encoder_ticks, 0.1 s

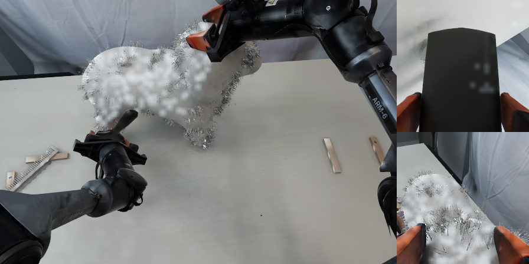R joints 11 99 -102 46 55 -59, 442 -83 376, 56 68 -47, 80 -59 10, 59. L joints -36 113 -53 93 49 79, 405 150 96, 83 28 -47, 3 84 54, 68. Camera 1 0 701, 55 -11 -83, -14 -99 3
2169,3177,888,2575,2668,1375,59,1644,3337,1448,3106,2611,2951,68

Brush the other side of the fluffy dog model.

2173,3185,894,2564,2690,1376,60,1586,3380,1483,3114,2728,2886,28
